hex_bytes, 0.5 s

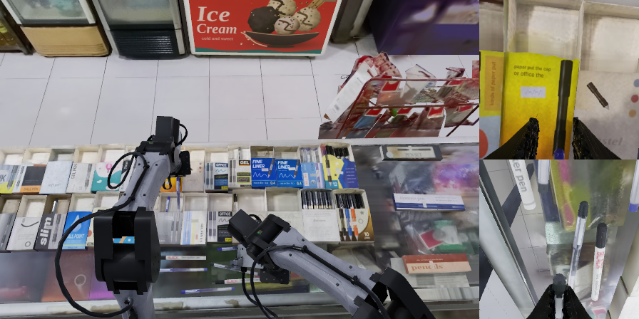R 111 861 166, 24 97 1, 9 -3 100, 8. L -176 873 445, -3 94 34, 99 0 10, 26. Camera 934, 1 88 48, 100 -1 0

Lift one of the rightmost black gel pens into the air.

8017FD800800800800FFF8037FE7FA7F67FB80BB96
